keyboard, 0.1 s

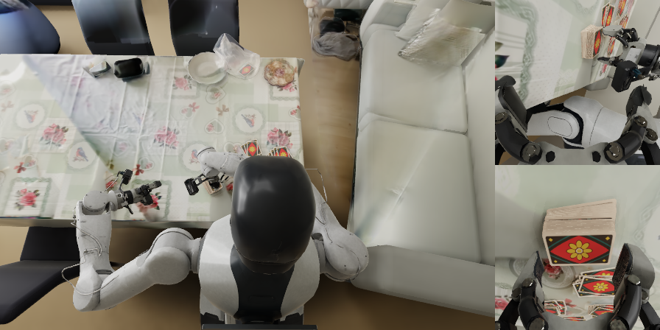R -159 1186 354, -9 99 -4, -46 -1 89, 88. L -387 1113 291, 72 58 39, 51 -82 27, 120. Camera 1228, 0 94 35, 100 0 0

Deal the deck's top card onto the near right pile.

R> f4 x1
